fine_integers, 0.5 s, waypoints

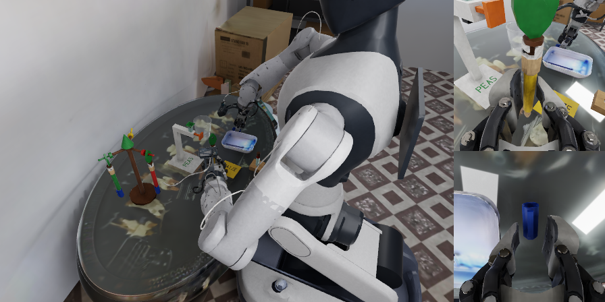R 439 -350 19, 20 5 -98, 23 -97 0, 29. L 382 3 154, 55 -84 -4, -83 -55 6, 15. Camera -47 700 958, 34 -64 -69, -89 -47 0
43919,-35014,1877,-30794,-3596,-3163,2892,38249,296,15374,16713,-8391,15515,1523

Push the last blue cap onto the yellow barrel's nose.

44010,-34956,1592,-30799,-3604,-3181,0,38266,292,15398,16713,-8383,15519,0
